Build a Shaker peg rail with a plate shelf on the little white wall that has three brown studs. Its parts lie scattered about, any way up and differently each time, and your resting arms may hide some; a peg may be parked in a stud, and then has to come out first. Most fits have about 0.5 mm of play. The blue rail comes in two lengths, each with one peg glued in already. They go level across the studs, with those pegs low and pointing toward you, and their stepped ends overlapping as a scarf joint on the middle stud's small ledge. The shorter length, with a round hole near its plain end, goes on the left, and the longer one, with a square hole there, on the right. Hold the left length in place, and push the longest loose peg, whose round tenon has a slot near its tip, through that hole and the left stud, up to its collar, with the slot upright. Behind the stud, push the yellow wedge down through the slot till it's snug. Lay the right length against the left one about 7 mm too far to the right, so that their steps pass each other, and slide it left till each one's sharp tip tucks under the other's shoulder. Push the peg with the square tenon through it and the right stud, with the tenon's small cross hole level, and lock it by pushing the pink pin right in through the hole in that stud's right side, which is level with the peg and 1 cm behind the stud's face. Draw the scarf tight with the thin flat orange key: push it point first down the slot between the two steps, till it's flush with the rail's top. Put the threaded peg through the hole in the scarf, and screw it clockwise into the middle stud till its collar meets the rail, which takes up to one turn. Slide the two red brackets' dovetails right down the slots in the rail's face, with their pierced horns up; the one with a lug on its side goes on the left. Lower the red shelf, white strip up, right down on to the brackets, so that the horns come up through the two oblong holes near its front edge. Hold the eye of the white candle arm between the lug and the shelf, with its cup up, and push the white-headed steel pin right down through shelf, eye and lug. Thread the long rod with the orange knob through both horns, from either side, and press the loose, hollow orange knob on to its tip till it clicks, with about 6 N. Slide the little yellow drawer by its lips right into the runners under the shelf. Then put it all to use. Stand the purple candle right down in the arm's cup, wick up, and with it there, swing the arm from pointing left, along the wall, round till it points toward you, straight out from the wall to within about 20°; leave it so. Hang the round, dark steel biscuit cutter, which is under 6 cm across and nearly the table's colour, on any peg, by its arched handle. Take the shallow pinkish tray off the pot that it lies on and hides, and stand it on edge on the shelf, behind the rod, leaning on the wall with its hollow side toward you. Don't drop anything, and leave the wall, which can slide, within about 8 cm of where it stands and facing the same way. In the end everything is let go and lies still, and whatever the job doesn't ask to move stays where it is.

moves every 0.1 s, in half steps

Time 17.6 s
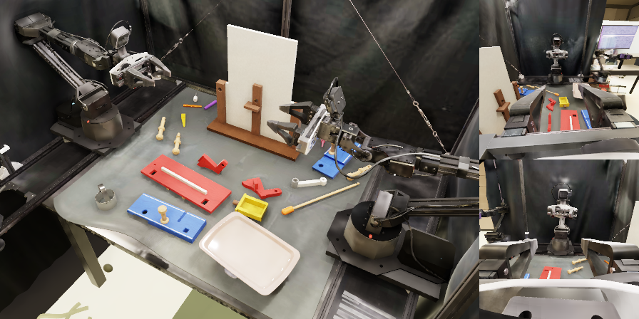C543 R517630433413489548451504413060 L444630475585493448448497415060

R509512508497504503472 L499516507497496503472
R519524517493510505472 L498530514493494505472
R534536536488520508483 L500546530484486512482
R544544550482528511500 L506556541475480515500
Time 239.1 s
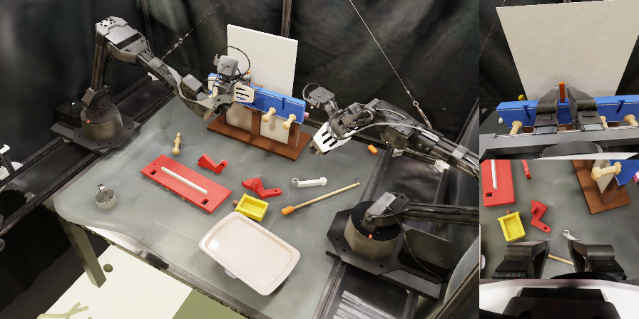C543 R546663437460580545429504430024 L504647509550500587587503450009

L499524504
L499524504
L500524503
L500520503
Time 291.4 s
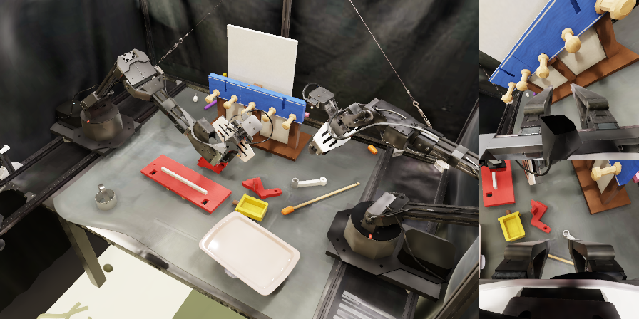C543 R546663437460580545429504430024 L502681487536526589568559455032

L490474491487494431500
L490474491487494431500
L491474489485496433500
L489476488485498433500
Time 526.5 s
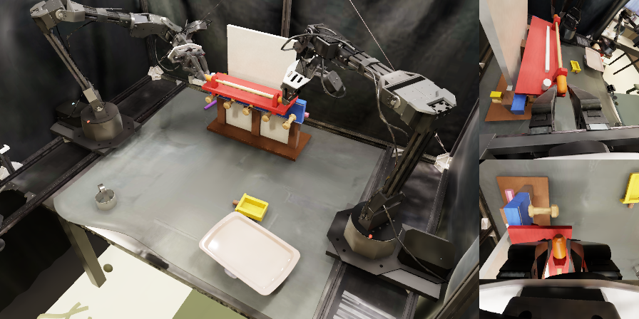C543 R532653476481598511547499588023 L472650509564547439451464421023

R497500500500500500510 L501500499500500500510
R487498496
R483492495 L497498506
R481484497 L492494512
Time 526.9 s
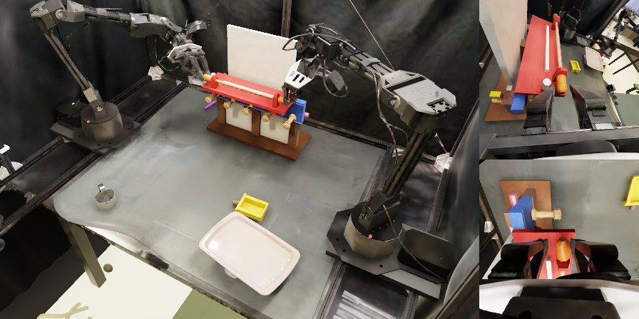C543 R533653476482598511547499588029 L472650509564547439451463421028

R479476500 L488490513
R475472501 L485486516
R470460503 L477476522
R466452505 L469468531
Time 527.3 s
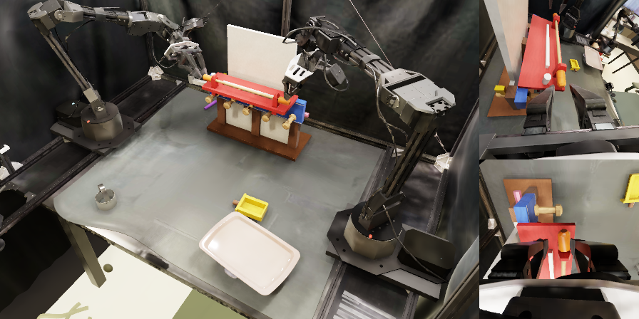C543 R533648477482598511548498588029 L469649512563548439451463421028

R470462494504484501500 L475452518503502497500
R474478484507472498500 L487438502505506494500
R483484468515452495500 L493416475512514495500
R489484455521436495500 L496400459518518495500
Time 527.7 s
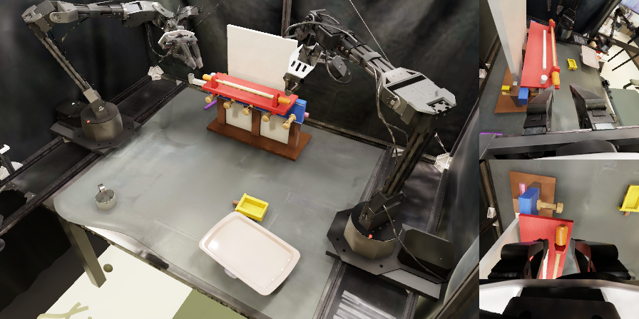C543 R533644475484598513531492595029 L466639512561550438448467422028

R494490438528422493500 L503408443520520502500
R496496432529414491500 L510426439520520510500
R496502429531408490500 L528464436521518522500
R496508432531408490500 L546496434523514531500
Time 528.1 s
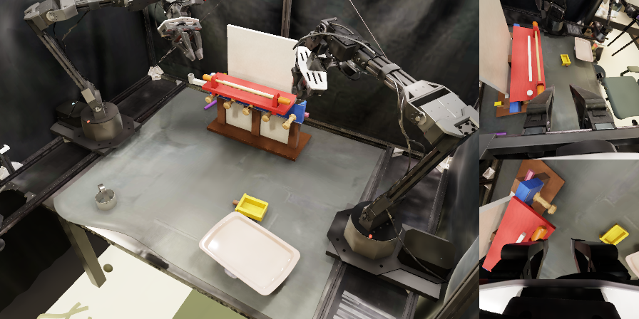C543 R536643464482596522478475594029 L468630501548562439443470424028

R498516436532408488500 L565532424526510537500
R500520438532408486500 L575550414527506538500
R503524440533410484500 L577558400529502534500
R503528443534410483500 L579556391530498527500
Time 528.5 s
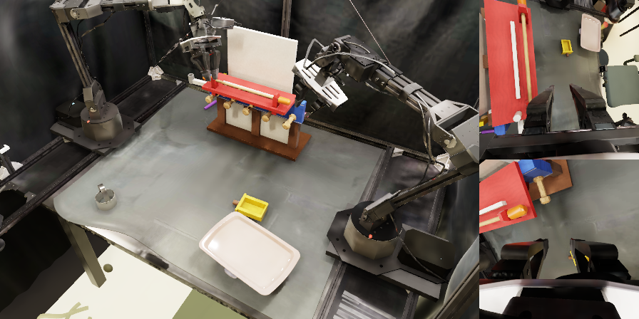C543 R540647454478593530430464562029 L481640486528581449449468420028

R506530449536410481500 L573552377529494518500
R506532452536410478500 L567548369529492510500
R508534456538412475500 L558556367526492504500
R508538459538412475500 L551564368524492500500
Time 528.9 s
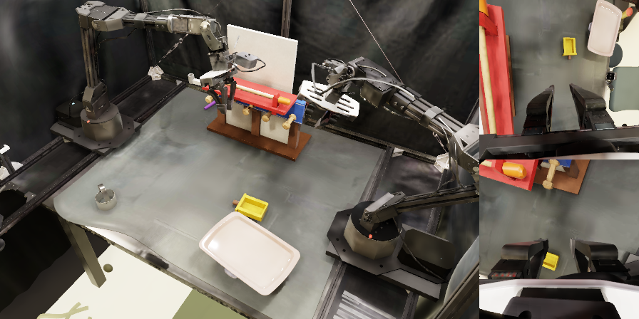C543 R545652446474589538405469507029 L491652463521591465456476413028

R504540463538414475500 L540578378524494497500
R502540464538416475500 L532590384522496496500
R497538468533424478500 L521600396522500496500
R491536471530432481500 L516606404521502495500
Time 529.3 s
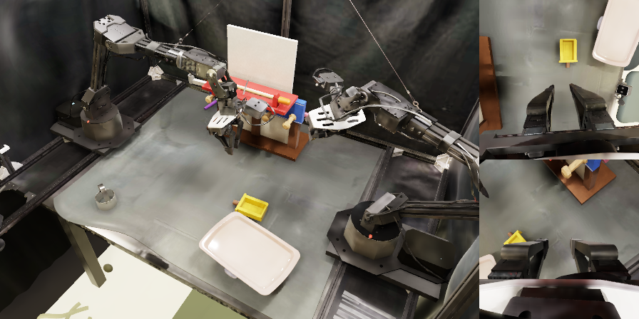C543 R548658441468584545411490456029 L495672444519596479458488410028

R487530475523444486500 L509602422518502495500
R482526478519450490500 L504596433515504495500
R481520483514462494500 L504578450511504494500
R481516485508472497500 L505564462508502494500
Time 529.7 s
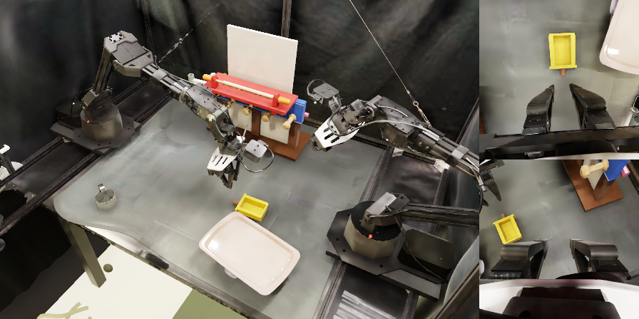C543 R549662439463581547425504434029 L494693434517598489456497410028

R480510490503482500500 L509542475504502493500
R480504493500490503500 L512528484501500493500
R480502495497494503500 L512506489500500494500
R480502495497494503500 L510494492
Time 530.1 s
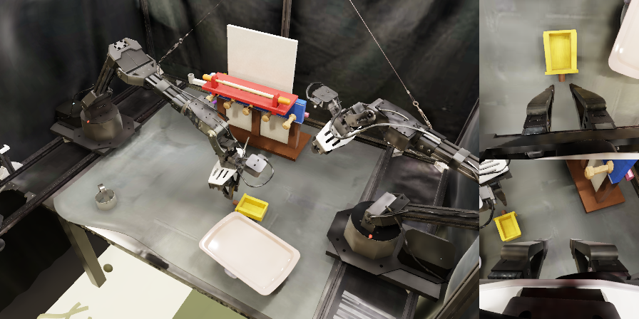C543 R549662438462580547427506431029 L494701432516598491456499410028

R480504495496496502500 L510482492498500493500
R480504495496494502500 L510478492498500493500
R484502497 L511476491497500492500
R491500498 L510476492498500493500
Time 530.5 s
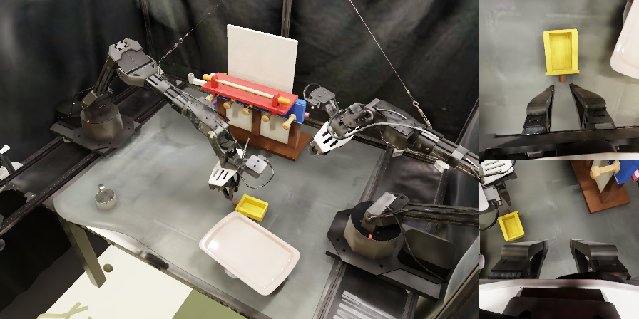C543 R547663437461580545429504430029 L495701432517598491455500410028

R494498500 L508478491497498494500
R496496502 L505480491
R499496501 L503484494
L501486496
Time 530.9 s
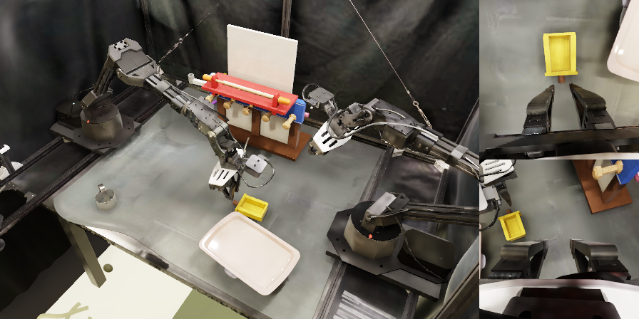C543 R546663437460581544429504429029 L495700432518598491456500410028

L501486499
L503492500
hold
hold
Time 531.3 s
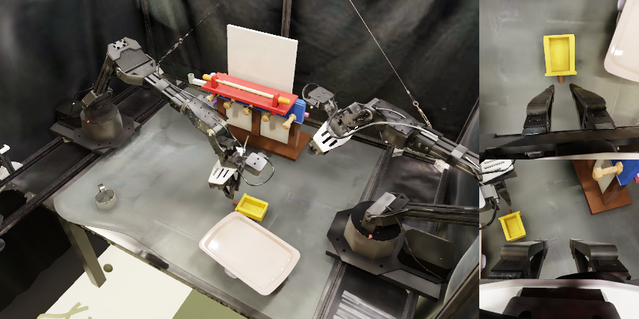C543 R546663437460580544430504429029 L495699431519598490456500410028

hold
L500504500500500500505
L501510499500500500505
L501514499
L500522500
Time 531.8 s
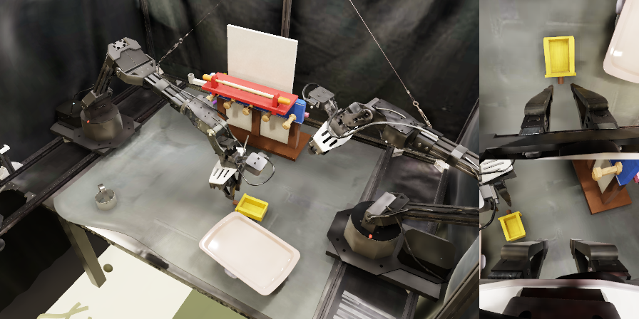C543 R546663437460580544429504429029 L496699431520597489456499410032

L500526500
L499530501
L497536503
L497542506
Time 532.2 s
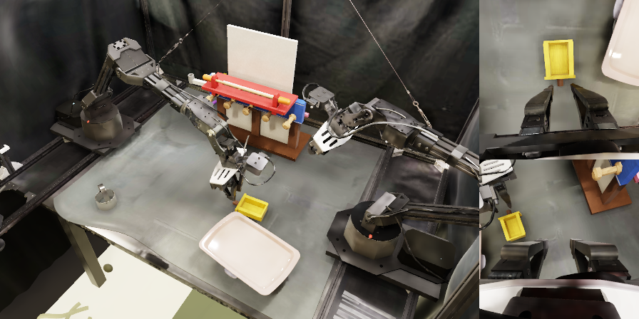C543 R546663437460580544429504429029 L497699430522597488456499410032

L496544507504500504500
L496544507504500504500
L495548509506500505500
L492546509506500505500
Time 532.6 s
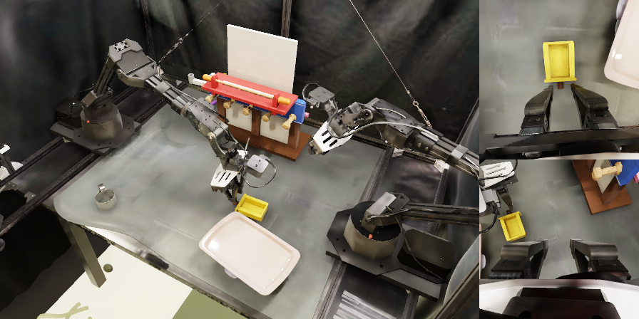C543 R546663437460580544429504429029 L498700430522597488456499410032

L493548507505500507500
L493548507505500507500
L492548509505500507500
L493540507503500506500
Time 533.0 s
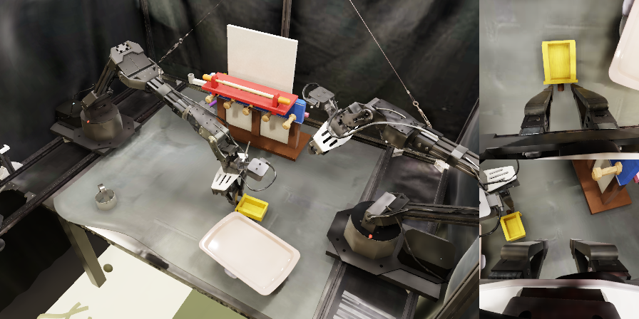C543 R546663437460580544429504429029 L498703430522597488456499410032

L495538509503498506500
L492540509505498507500
L491540510505500507500
L491542510505500507500
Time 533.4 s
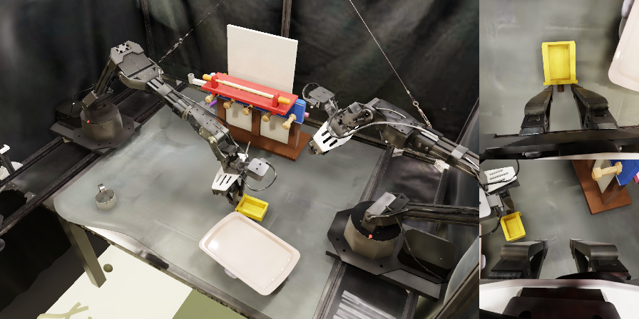C543 R546663437460580544429504429029 L498703429523597488456499410032

L491540510505500507500
L491540510506500508500
L489540512506500508500
L489540512506500508500
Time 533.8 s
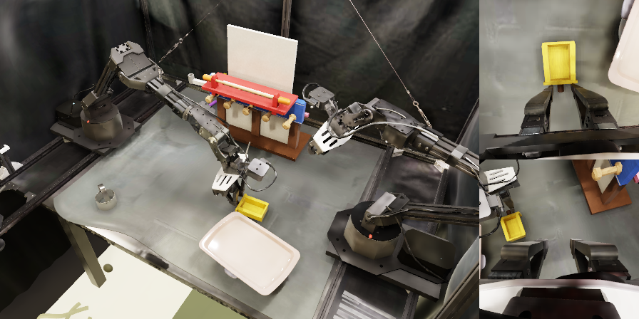C543 R546663437460580544429504429029 L498703429523597488456499410032

L500500500500500500500
hold
L499504501
L499504501
L499504501
L499504501
L499504501
L499504501
L499504501
L499504501
L499504501
L496494502
L492482503
L490466505
L492446503
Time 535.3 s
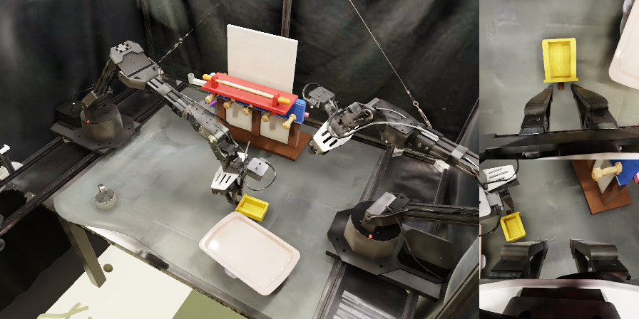C543 R546663437460580544429504429029 L497702430521597489456500410032

L494438500
L497440497
L501452493
L504462490496502496500
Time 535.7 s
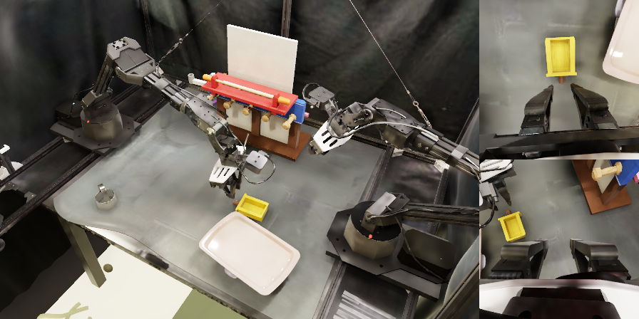C543 R546663437460580544429504429029 L496697431520597490457500410032

L504470490496502496500
L504474493
L504474493
L504474493
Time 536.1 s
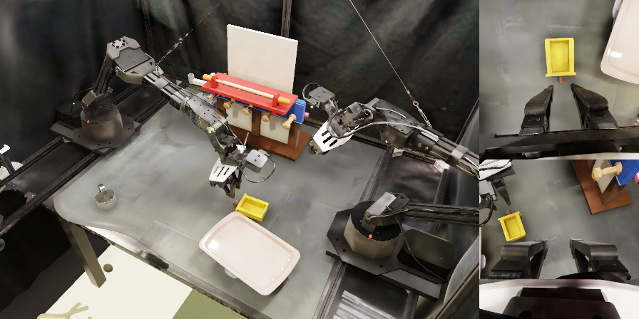C543 R546663437460580544429504429029 L496696431521597489457499410032

L504480493
L501488496
L501494499
hold
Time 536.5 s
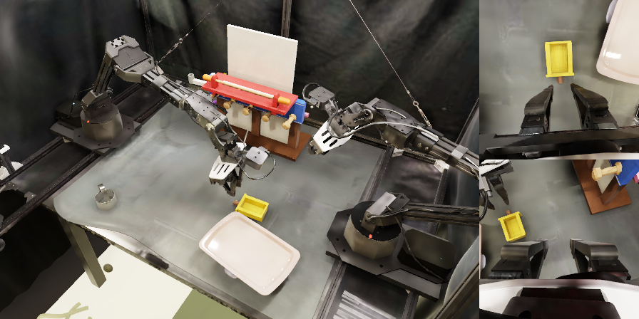C543 R546663437460580544429504429029 L497694430522597488456499410032

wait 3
L496510502504500501500
L493520505506500503500
L493528505507500504500
L492536506509498505500
